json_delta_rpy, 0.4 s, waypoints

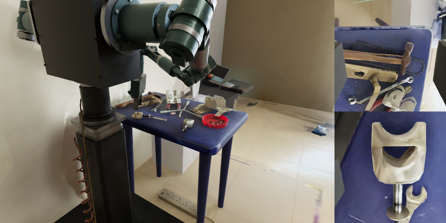R 320 101 75, -5 9 -99, 87 48 0, 66. L 461 405 360, 29 2 -96, 96 4 29, 49. Camera -451 -650 488, 75 54 -39, 58 -81 0

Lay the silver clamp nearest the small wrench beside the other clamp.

{"right": {"position": {"x": 4.5, "y": -1.3, "z": -48.5}, "rotation": {"roll": -0.5, "pitch": -0.1, "yaw": -0.1}}}
